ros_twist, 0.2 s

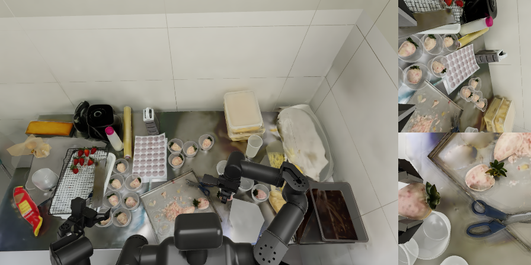R 329 -151 103, 0 -1 -100, 94 -33 0, 56. L 253 438 257, 76 -30 -57, -37 -93 0, 107. Camera -84 -7 1345, 55 -1 -83, -1 -100 0

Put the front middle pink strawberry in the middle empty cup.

right_twist: {linear: {x: 0.144, y: -0.193, z: -0.001}, angular: {x: 0.01, y: 0.01, z: 0.21}}
right_gripper: {position: 0.054}
left_twist: {linear: {x: 0.000, y: 0.000, z: 0.000}, angular: {x: 0.00, y: 0.00, z: 0.00}}
left_gripper: {position: 0.107}
